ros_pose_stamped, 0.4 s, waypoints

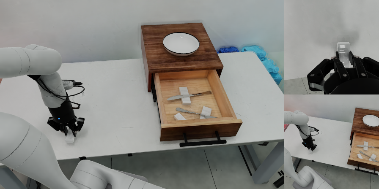R 211 362 49, 0 0 -100, 31 -95 0, 30. Camera -194 -88 858, 64 23 -73, 35 -94 0
pose: {position: {x: 0.2110, y: 0.3622, z: 0.0492}, orientation: {x: 0.987, y: 0.158, z: 0.000, w: 0.000}}
gripper: {position: 0.0299}

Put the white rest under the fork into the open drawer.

pose: {position: {x: 0.2942, y: 0.3942, z: 0.1264}, orientation: {x: 0.987, y: 0.142, z: 0.012, w: -0.069}}
gripper: {position: 0.0000}
